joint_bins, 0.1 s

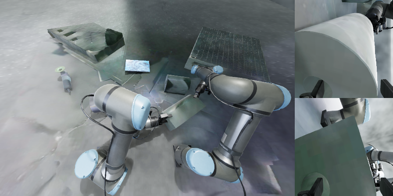R joints -105 -139 -71 -140 113 113, 415 -436 127, -79 60 -13, 10 34 93, 87. L joints -116 -135 -142 76 41 -84, 260 -198 126, 24 -94 -22, 22 -17 96, 87. Camera 92 -11 775, 47 -2 -88, -1 -100 1

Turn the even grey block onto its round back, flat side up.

128 128 127 128 129 128 221 127 128 129 128 129 128 223
